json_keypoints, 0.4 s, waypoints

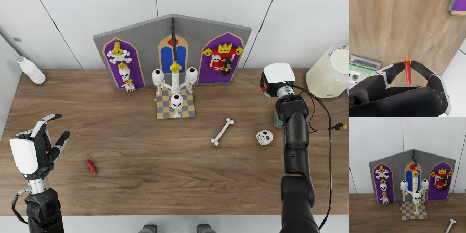R 611 -343 72, 13 -16 -98, 97 24 9, 10, tips -7 141 175, -4 170 170, -12 129 110, -34 125 105, -51 127 109. L 398 318 232, 75 -58 -32, 45 9 89, 50, tips 56 120 171, 51 192 164, 41 131 105, 62 128 97, 78 128 96. Camera 149 0 849, 41 0 -91, -1 -100 0
{"right": {"points": [596.1, -323.9, 189.4, 596.8, -346.1, 70.5, 625.7, -339.0, 73.1], "thumb": [-6.7, 140.6, 174.9], "index": [-4.1, 170.3, 169.6], "middle": [-12.3, 129.0, 110.5], "ring": [-34.1, 125.3, 105.0], "little": [-50.8, 127.0, 108.9]}, "left": {"points": [308.3, 387.7, 270.7, 413.7, 321.0, 263.6, 382.4, 314.7, 201.4], "thumb": [55.8, 119.9, 171.1], "index": [51.4, 191.6, 164.2], "middle": [40.5, 131.3, 105.0], "ring": [62.1, 128.0, 97.0], "little": [77.9, 128.1, 95.8]}}

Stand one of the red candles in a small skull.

{"right": {"points": [561.4, -271.5, 253.8, 584.1, -262.1, 135.9, 600.0, -251.3, 141.5], "middle": [-12.3, 129.0, 110.3]}, "left": {"points": [308.2, 387.5, 270.7, 415.1, 321.1, 266.5, 380.9, 314.2, 198.6], "thumb": [55.7, 120.2, 171.1]}}
